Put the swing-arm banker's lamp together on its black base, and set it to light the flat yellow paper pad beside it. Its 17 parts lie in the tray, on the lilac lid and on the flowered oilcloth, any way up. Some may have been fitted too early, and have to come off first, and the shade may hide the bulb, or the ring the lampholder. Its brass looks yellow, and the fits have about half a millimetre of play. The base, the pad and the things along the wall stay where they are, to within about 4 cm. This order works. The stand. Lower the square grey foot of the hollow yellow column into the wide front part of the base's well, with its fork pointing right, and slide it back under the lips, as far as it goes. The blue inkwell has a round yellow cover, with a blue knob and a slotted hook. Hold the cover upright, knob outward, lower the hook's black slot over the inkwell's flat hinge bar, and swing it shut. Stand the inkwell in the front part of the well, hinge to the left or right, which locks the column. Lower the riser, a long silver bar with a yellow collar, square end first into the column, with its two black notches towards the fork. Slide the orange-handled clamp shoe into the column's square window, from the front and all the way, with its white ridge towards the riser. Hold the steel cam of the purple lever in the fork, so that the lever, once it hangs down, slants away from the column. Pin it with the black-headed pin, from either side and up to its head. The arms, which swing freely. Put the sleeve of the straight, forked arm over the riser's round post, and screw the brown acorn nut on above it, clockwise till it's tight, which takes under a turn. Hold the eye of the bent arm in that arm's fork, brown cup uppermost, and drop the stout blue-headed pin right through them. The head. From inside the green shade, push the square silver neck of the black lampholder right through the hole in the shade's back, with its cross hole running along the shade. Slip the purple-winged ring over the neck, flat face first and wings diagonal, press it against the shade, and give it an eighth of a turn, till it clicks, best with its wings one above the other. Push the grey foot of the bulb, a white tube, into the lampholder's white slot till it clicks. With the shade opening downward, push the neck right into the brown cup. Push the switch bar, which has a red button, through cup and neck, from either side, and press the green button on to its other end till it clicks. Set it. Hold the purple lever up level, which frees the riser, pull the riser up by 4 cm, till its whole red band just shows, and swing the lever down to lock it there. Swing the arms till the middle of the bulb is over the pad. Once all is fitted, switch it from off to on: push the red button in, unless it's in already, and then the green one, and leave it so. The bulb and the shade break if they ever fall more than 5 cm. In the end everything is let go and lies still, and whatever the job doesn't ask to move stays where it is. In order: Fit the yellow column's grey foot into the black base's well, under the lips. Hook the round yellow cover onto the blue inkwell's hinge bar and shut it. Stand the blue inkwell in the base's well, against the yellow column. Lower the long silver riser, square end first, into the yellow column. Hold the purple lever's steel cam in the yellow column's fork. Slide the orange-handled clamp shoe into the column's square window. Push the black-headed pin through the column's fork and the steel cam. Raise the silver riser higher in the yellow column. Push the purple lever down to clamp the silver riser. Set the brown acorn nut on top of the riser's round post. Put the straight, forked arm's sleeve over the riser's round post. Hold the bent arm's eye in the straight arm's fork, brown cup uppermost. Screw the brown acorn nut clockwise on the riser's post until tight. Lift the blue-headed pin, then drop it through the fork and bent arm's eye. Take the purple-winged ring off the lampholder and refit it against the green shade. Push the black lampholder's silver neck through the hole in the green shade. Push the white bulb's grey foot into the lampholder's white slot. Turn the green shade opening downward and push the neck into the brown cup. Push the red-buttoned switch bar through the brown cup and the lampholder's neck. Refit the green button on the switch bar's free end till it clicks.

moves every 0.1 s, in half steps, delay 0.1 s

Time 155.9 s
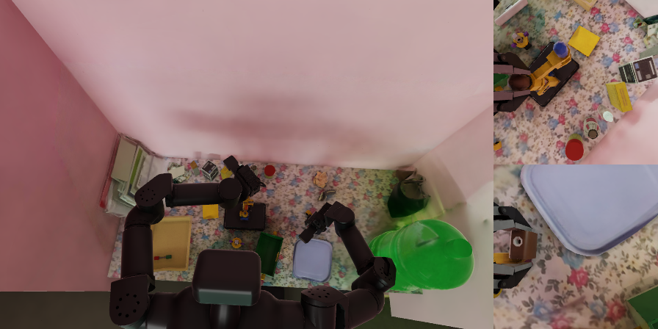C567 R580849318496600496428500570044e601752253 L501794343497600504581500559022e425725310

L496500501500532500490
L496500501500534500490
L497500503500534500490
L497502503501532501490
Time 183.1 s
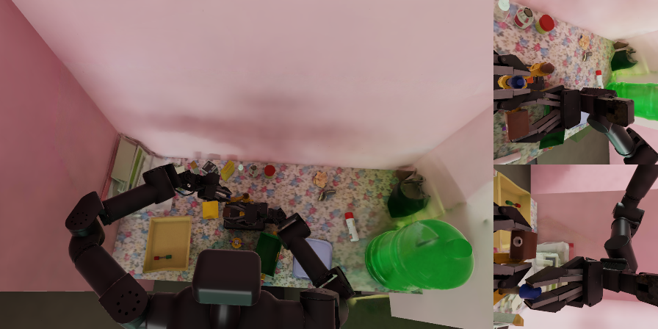C567 R479791323400501510510499600044e575774245 L483786337575565488485500401019e380723291

L499512499
L499512499
L499514499
L500514500
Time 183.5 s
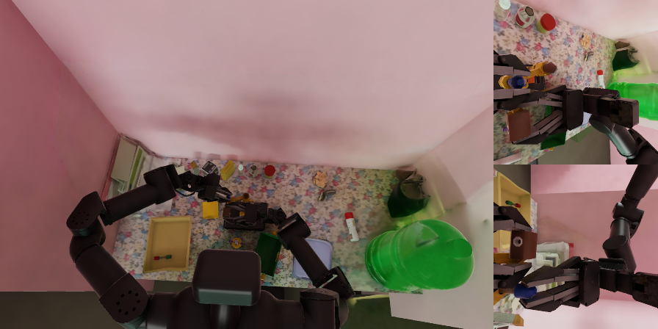C567 R479791323400501510510499600044e575774245 L483788337575565488485500401019e380724291

L500516500
L500518500
L499518499
L499518499
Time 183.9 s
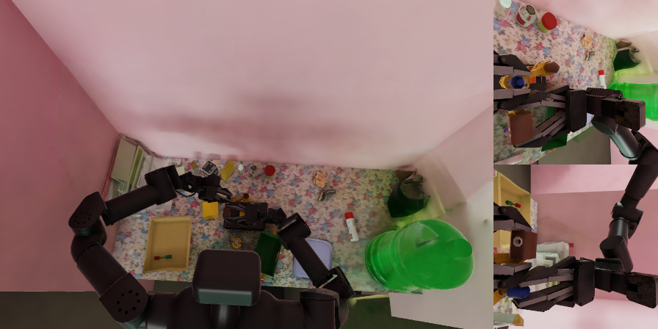C567 R479791323400501510510499600044e575774245 L483791337575565489485500401019e381725291

L499516499
L499516499
L500512500
L500508500
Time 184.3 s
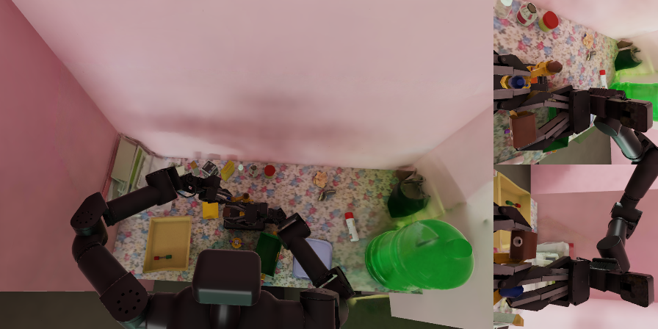C567 R479791323400501510510499600044e575774245 L483793337575565489485500401019e381726291

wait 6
R500498500
L499500499
R500498500500500503520
R500498500501500501520
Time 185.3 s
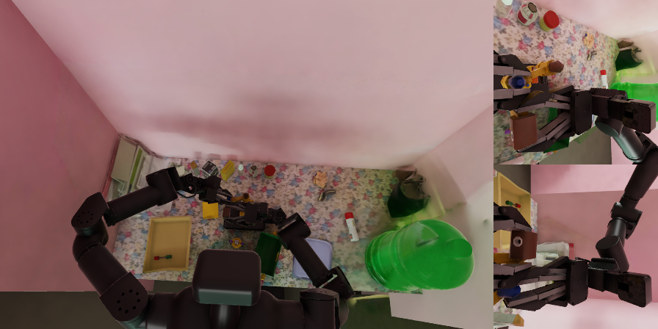C567 R479791323400501510510499600044e575774245 L483793337575565489485500401019e382726291

R500500500500500500518
R500500500500500500506
hold
hold
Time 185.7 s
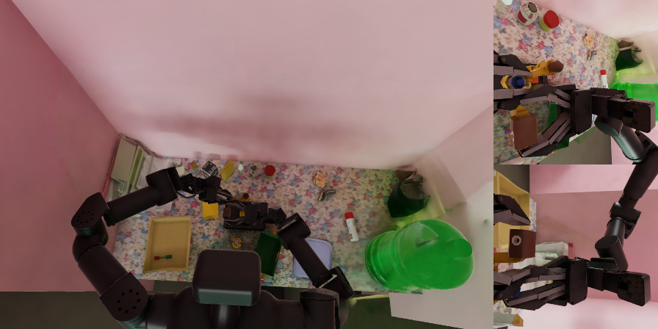C567 R479791323400500510510499600063e575774245 L483793337575565489485500401019e381726291

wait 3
R528500497
R557500494
R558516490501498484500
R540528483503496472500
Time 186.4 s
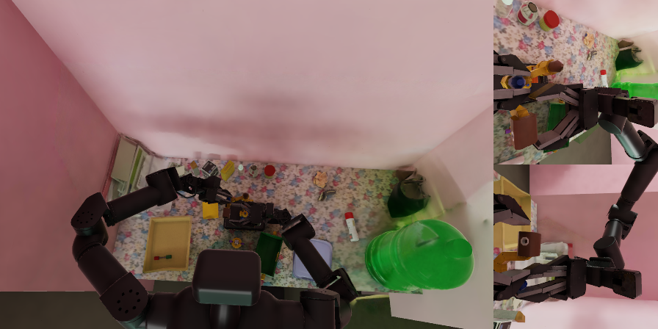C567 R485791322400502509509498600063e578773244 L483793337575565489485500401019e381726291

R520528480504494465500
R506530480504492462500
R500526480506490463500
R500526480506490463500
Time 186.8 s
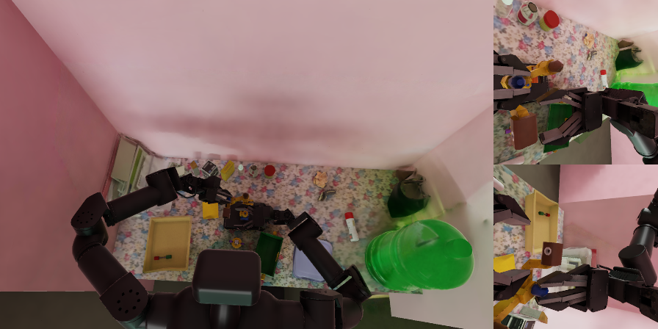C567 R488799318404529505503494600063e587767245 L483793337575565489485500401019e381726291

R501528482506492463500
R501528482506492463500
R501526482506492463500
R500526483506490463500
